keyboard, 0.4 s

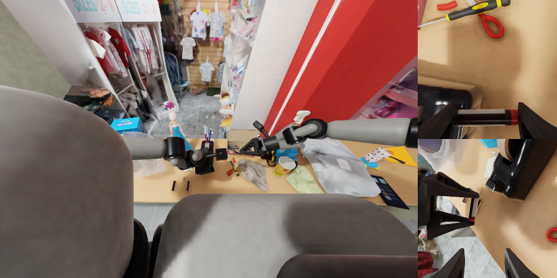R 153 401 316, -84 53 8, 52 75 41, 31. L 16 474 290, 48 85 24, 9 22 -97, 49. Base. Camera 592, 0 72 70, 100 0 0

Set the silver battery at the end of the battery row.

R> d13 r8 s2 L> a24 f29 s25 k7 e1 j14 x43
